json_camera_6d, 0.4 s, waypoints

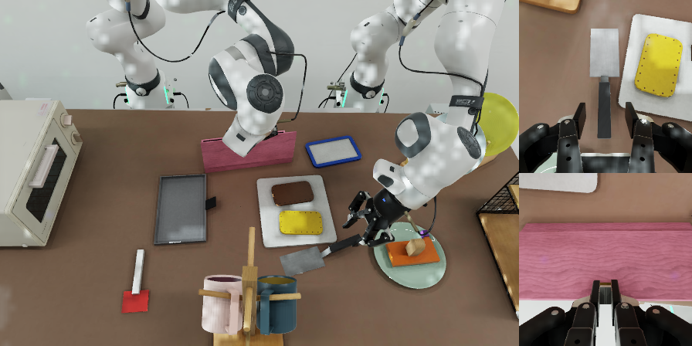R -25 -90 990, -8 17 98, -99 12 -11, 13. L 231 154 899, -50 62 60, -29 -78 56, 50. Camera 894, 3 -59 -81
{"right": {"position": [-0.025, -0.090, 0.990], "rotation": [0.140, 0.977, -0.159, -0.987, 0.124, -0.107], "gripper": 0.013}, "left": {"position": [0.231, 0.154, 0.899], "rotation": [-0.814, -0.109, -0.570, -0.289, -0.776, 0.560], "gripper": 0.050}}

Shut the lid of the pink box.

{"right": {"position": [-0.055, -0.140, 1.032], "rotation": [0.167, 0.829, -0.534, -0.985, 0.120, -0.122], "gripper": 0.000}, "left": {"position": [0.231, 0.153, 0.900], "rotation": [-0.815, -0.106, -0.570, -0.291, -0.776, 0.559], "gripper": 0.050}}
